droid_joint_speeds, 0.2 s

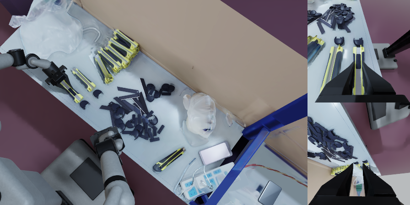R joints -95 34 -111 -110 -98 -24 1, 318 -23 134, 14 35 -93, -92 38 0, 25. L joints -18 74 -45 -88 26 -31 -60, 341 257 30, 0 -79 -62, -100 -1 0, 18. Camera 318 -282 1368, 17 17 -97, 71 -71 0

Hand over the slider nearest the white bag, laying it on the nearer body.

[0.00, 0.00, 0.00, 0.00, 0.00, 0.00, 0.00, 0.71, -0.06, 0.15, -0.03, -0.13, 0.09, 0.02, -0.02, 0.77]
